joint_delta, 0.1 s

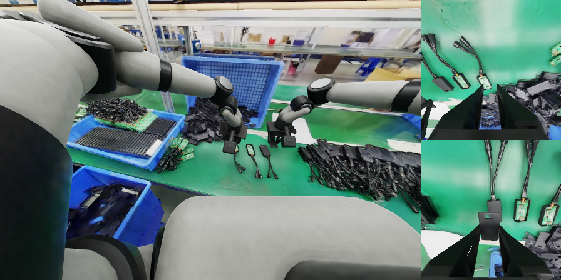R joints -74 59 -74 -91 -34 -55 -56, 446 -234 81, 1 -1 -100, 11 99 -1, 34. L joints -90 25 -88 -96 -27 -36 -55, 418 -30 97, 11 -3 -99, 26 96 0, 26. Torso joints 520. Base. Camera 62 61 482, 70 0 -72, 1 -100 0

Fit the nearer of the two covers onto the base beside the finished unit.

R502490501500495502497466 L488519500490504492500501 B500500500
